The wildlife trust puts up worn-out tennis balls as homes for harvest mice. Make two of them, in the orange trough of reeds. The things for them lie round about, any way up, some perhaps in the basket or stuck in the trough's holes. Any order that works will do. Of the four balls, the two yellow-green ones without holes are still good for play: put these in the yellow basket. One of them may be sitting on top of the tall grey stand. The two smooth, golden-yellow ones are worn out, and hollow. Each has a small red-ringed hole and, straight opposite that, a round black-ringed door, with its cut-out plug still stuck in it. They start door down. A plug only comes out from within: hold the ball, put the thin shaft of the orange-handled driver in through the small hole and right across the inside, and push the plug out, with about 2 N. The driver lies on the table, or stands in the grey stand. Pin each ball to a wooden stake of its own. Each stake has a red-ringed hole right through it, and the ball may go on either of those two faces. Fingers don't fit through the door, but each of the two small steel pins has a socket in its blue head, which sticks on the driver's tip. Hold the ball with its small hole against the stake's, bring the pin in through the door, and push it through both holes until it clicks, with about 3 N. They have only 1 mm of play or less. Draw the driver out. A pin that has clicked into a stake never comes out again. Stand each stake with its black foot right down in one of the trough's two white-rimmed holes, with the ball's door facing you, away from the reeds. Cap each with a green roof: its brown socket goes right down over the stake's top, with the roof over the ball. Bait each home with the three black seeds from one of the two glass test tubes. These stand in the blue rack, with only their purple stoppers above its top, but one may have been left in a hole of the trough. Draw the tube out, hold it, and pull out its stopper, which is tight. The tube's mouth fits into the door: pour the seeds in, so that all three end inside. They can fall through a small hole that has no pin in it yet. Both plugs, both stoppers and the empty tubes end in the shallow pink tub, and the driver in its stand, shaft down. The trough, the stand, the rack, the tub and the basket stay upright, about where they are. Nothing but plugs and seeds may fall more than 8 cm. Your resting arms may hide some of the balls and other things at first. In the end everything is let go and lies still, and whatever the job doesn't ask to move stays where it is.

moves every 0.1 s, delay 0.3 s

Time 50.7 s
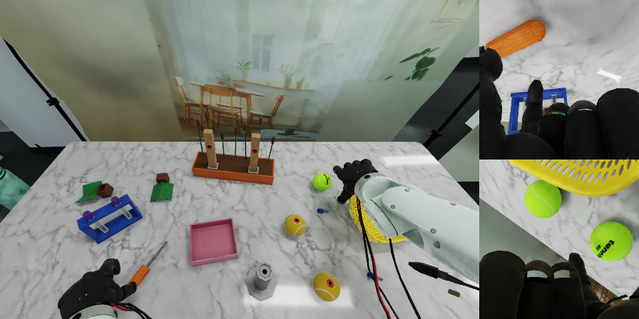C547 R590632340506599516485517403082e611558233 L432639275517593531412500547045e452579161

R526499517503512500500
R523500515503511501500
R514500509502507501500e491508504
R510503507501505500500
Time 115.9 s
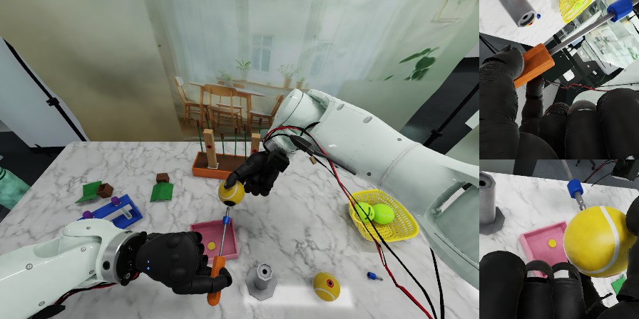C547 R499603310421506439499400492060e573552269 L492606273567575501575433498018e388563225

L500498501
L500497502499501500490
L500497503
L500497504
L501498506
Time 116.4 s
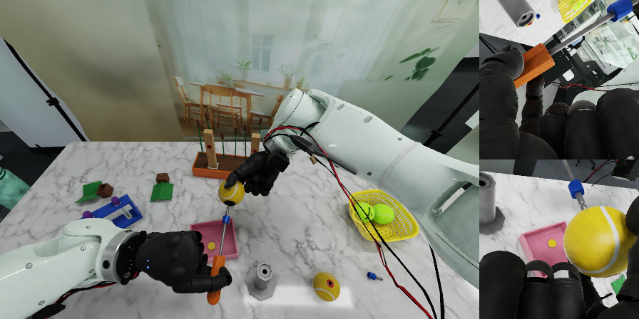C547 R499603310421506439499400492060e573552269 L492606273567574500574433498018e388563225

L501499507
L501500506
L501500506
L501500506
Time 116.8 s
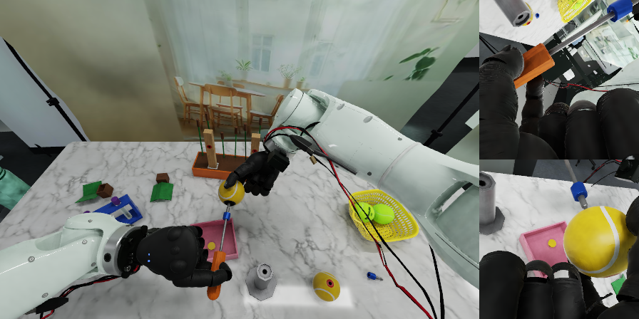C547 R499603310421506439499400492060e573552269 L492605275567575500575433498018e388563226

L501499506
L501500506
L501500507
L500500505
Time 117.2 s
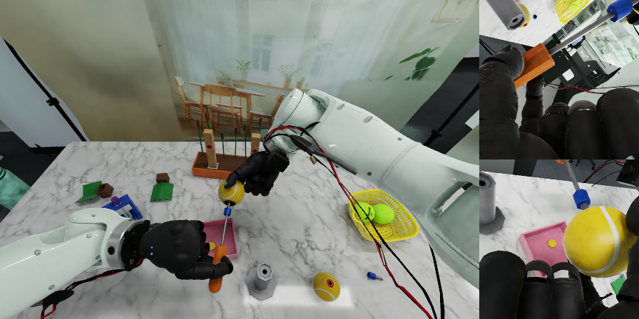C547 R499603310421506439499400492060e573552269 L493604277567574500574433498018e389564228

L500500505499500500490
L501500506
L501499506
L501499506
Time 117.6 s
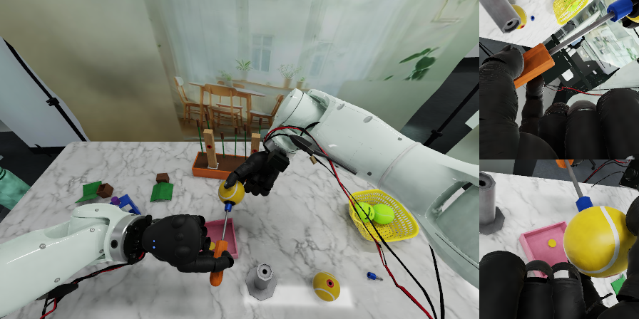C547 R499603310421506439499400492060e573552269 L493604280567574499574433498018e390564229

L501499507
L501500506
L501500506
L501500507
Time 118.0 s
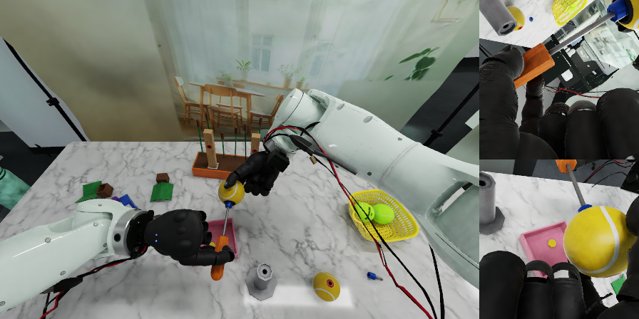C547 R499603310421506439499400492060e573552269 L493604282567574499574433499018e392565230

L501500506
L500500505
L500500504
L500500503
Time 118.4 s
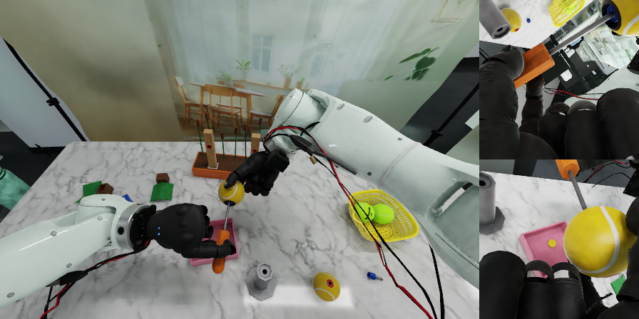C547 R499603310421506439499400492060e573552269 L494604285567574499574433499018e393566232

hold
hold
hold
hold
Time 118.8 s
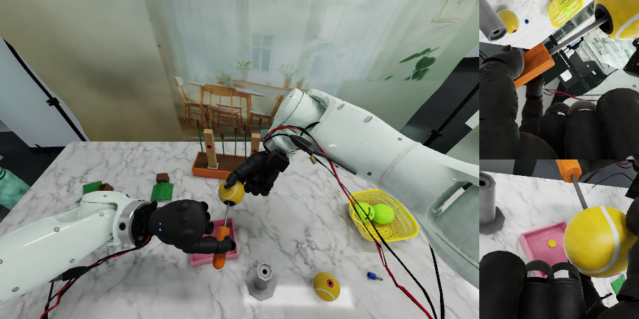C547 R499603310421506439499400492060e573552269 L494604286567574499574433499018e393566233

L501500501
L502500503
L502500504
L501500504
L501500504
L501500504
L501500504
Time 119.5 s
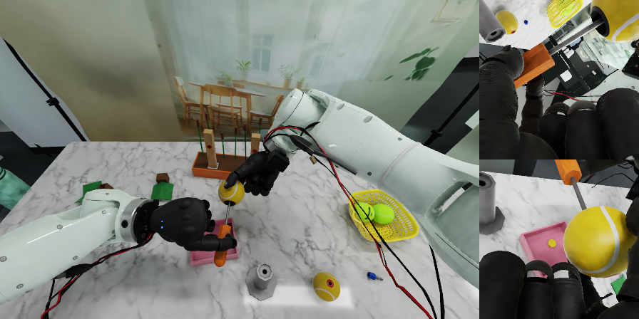C547 R499603310421506439499400492060e573552269 L494603287567574499574433499018e394566234

L500500504
L500500504
L501500505
L501500506
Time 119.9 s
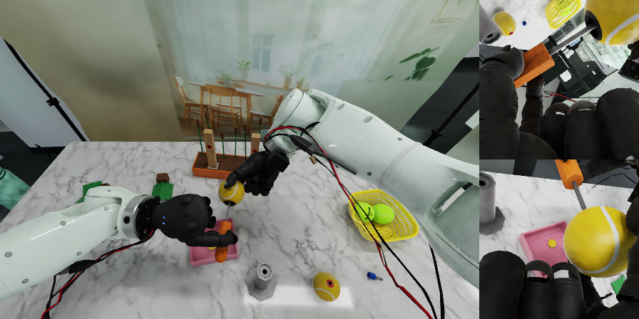C547 R499603310421506439499400492060e573552269 L494603289567574499574433499018e395566235

L501500506
L501500506
L501500507
L501500506
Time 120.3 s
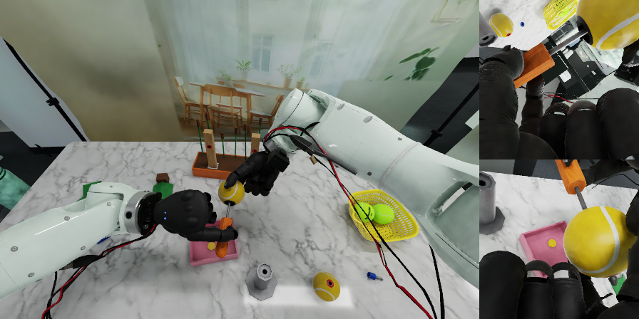C547 R499603310421506439499400492060e573552269 L495603291567574499574433499018e396567236

L501500504
hold
hold
hold
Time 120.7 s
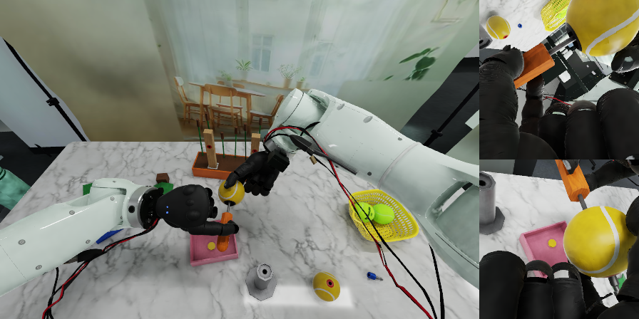C547 R499603310421506439499400492059e573552269 L495603294567574499574433499018e397567238

hold
R502501503500501499530
R505502506500502498530
R509502509500502499522
R511501509
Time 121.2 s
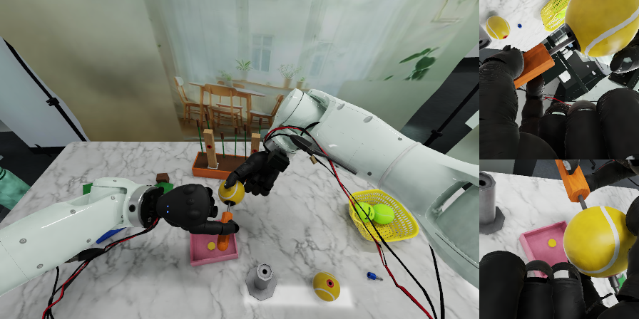C547 R499603311421506439499400492060e573552269 L495603294567574499574433499018e398567238

R510500508
R507500506e499490504
R504501504e499490504
R508502504
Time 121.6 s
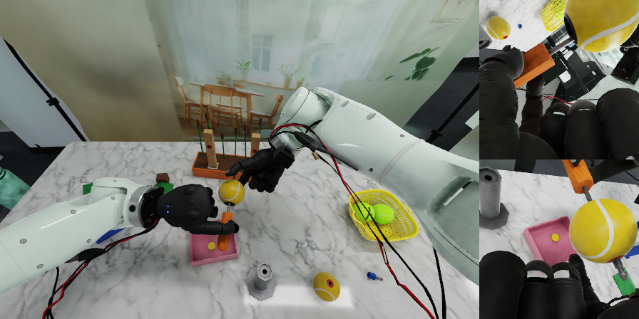C547 R502603314420506441498400492084e572551270 L495603294567574499574433499018e398567238

R507500504500499500500
R507498504
R506498504500499500500
R504499502
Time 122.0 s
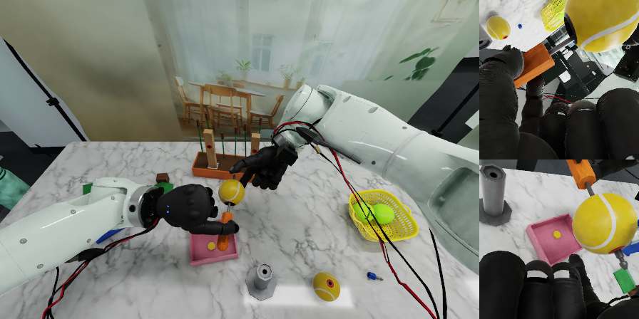C547 R505603315420506440498400492084e572548271 L495603294567574499574433499018e398567238

hold
hold
hold
hold
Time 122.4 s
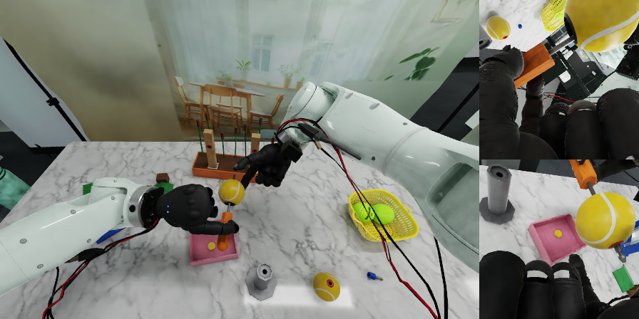C547 R506602317421506439499400492084e571547272 L495603294567574499574433499018e398567238

R505499509503499500500
R509498518506497499500
R502495523511496498500
R493494523515494498500
R489494521517493498496
R488494521517493497500
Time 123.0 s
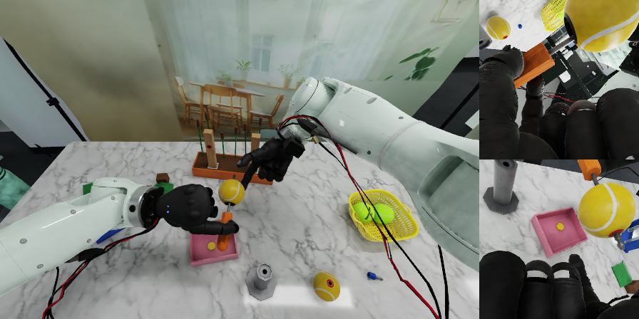C547 R509602321423511437498401485084e568545273 L495603294567574499574433499018e398567238

R487494519516493497487
R485493519516493497488
R486494518517492497484
R485493518517492498489
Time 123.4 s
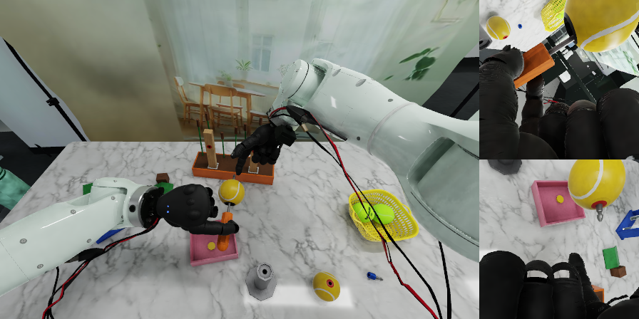C547 R505600330430529435497408462078e563541275 L495603294567574499574433499018e398567238

R485494517517492498485
R485495517517493497489
R484494517516493497485 L495491507500500507490
R484494517516492498489 L490481514500500514490
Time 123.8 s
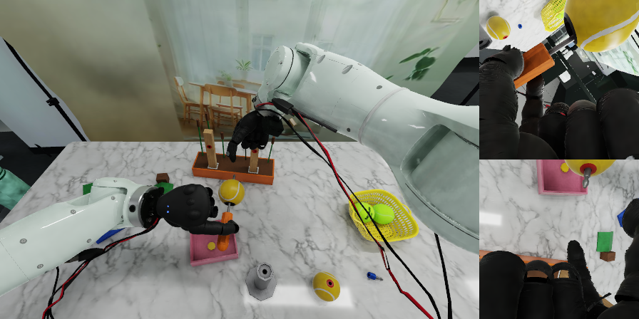C547 R499598338438548437499420440054e560538276 L495603294567574499574433499018e398567238

R485494518517492498485 L486474521502500516490
R485495517516493497489 L485476523503500516490
R484495516516492497485 L483484525502500517490
R484495516517492497489 L482490527502500517490
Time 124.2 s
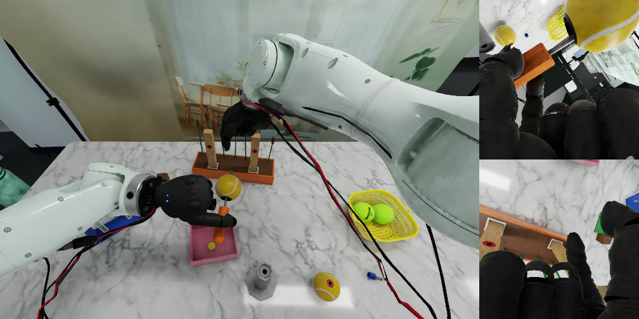C547 R493596346447565445503437422031e558536276 L492600298556583498583444500018e396563240

R486495517517493497486 L481498529502500517490e503475523
R485496517516492497491 L482503528502500517490e505473524
R485496517516492498500 L481510527502500518490
R485497517516493498500 L483513526502500517490
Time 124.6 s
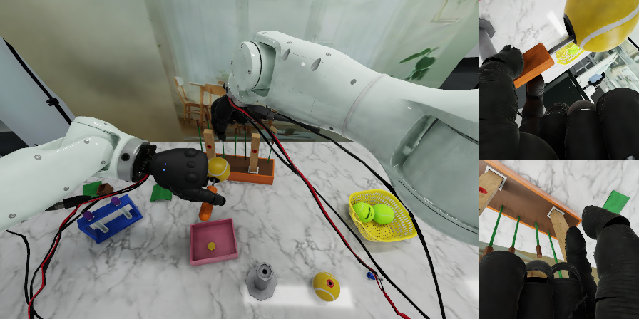C547 R488594354455579458510458410006e556534277 L485595307534594499594466498018e396556247

R486498517516493497500 L486517522501500517490
R484499516516492497500 L488520520501500517490e515480521
R486502517515494497500 L489524518501501518490e517480521
R487506517513495498500 L488526518502501519490
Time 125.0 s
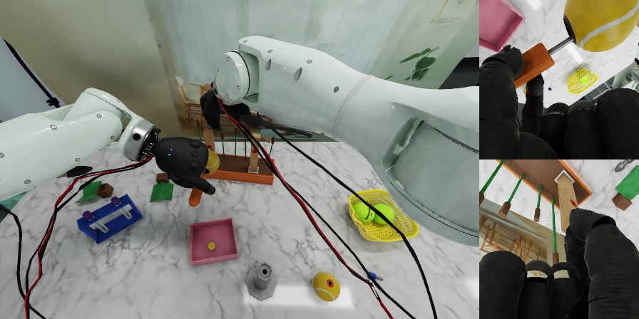C547 R482592362462589475519481404000e553534277 L478600317508600501600492498018e400548256

R492513509506497499500 L493522520501501516490
R498518503 L495518521501501513490
R500513501 L496510515501500508490
R500510500 L499503505500499503490e508487507
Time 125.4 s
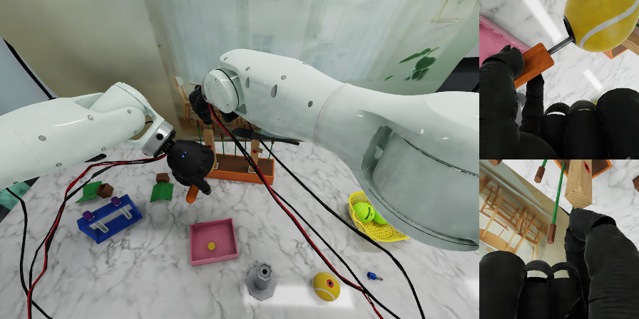C547 R476593368466594490527500404000e548535276 L474610325483599503599517497018e407542264

R500510500 Le503485505
R500512500 L496500502
R500512499 L498500501
R500508501
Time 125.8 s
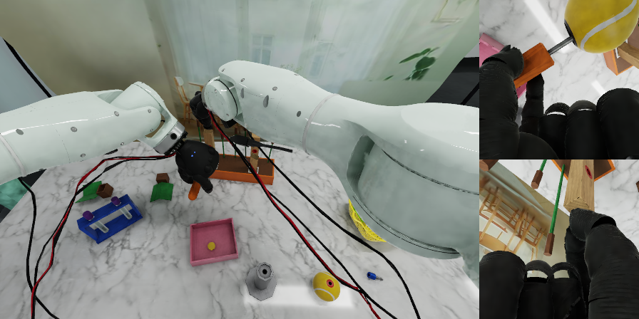C547 R476597369467594490527500404000e545537276 L473614329475597502597525497018e414539269

R500506503 Le503488504
R501505503 Le503485504
R502506502 L495500503
R502506501 L500500505
